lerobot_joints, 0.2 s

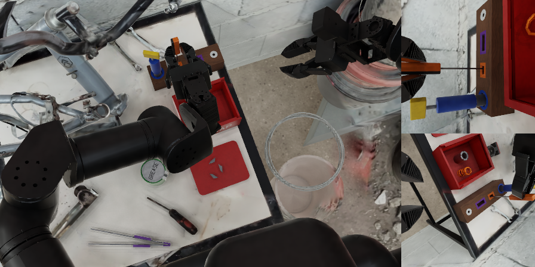R joints 96 -99 -86 -114 -57 32 34, 454 -264 172, 31 57 -77, 88 -48 0, 32. L joints 93 163 65 -99 -71 19 -73, 568 -31 168, 86 -1 -50, 1 100 0, 18. Camera 160 53 1041, 22 -8 -97, -33 -94 0
{"right_j1.pos": 95.7, "right_j2.pos": -98.9, "right_j3.pos": -86.3, "right_j4.pos": -113.7, "right_j5.pos": -57.1, "right_j6.pos": 31.6, "right_j7.pos": 34.3, "right_grip.pos": 34, "left_j1.pos": 92.9, "left_j2.pos": 162.6, "left_j3.pos": 65.5, "left_j4.pos": -98.8, "left_j5.pos": -70.8, "left_j6.pos": 18.7, "left_j7.pos": -73.1, "left_grip.pos": 19}

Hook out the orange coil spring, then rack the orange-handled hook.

{"right_j1.pos": 95.7, "right_j2.pos": -98.9, "right_j3.pos": -86.3, "right_j4.pos": -113.7, "right_j5.pos": -57.1, "right_j6.pos": 31.6, "right_j7.pos": 34.3, "right_grip.pos": 34, "left_j1.pos": 94.9, "left_j2.pos": 163.7, "left_j3.pos": 64.4, "left_j4.pos": -96.7, "left_j5.pos": -72.1, "left_j6.pos": 19.8, "left_j7.pos": -72.2, "left_grip.pos": 2}
